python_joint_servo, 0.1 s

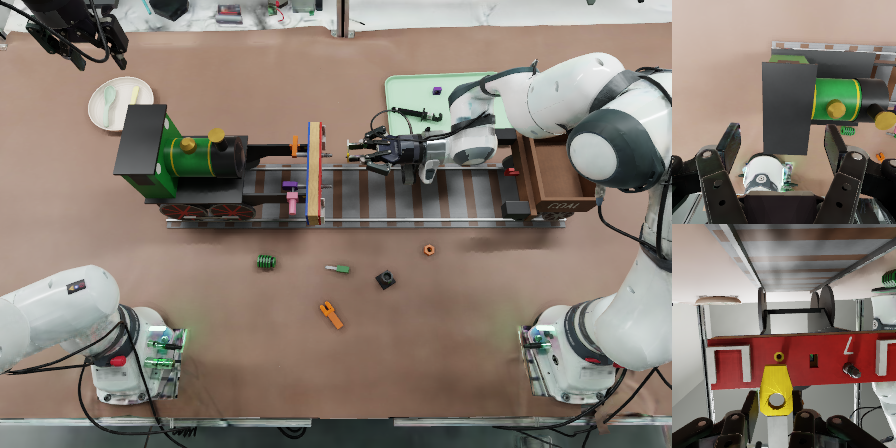R joints 26 36 3 -120 114 101 20, 435 -16 157, -5 100 0, -100 -5 0, 29. L joints 24 -23 -28 -114 -10 95 -3, 445 457 456, -1 1 -100, 3 -100 -1, 70. Camera -92 21 1039, 35 1 -94, 0 -100 -1
right.servo_j([0.447, 0.632, 0.055, -2.096, 1.985, 1.759, 0.352])
right.gripper.move(0.029)
left.servo_j([0.421, -0.403, -0.495, -1.994, -0.170, 1.654, -0.044])
left.gripper.move(0.070)

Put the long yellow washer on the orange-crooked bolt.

right.servo_j([0.475, 0.691, 0.069, -2.014, 1.998, 1.779, 0.348])
right.gripper.move(0.000)
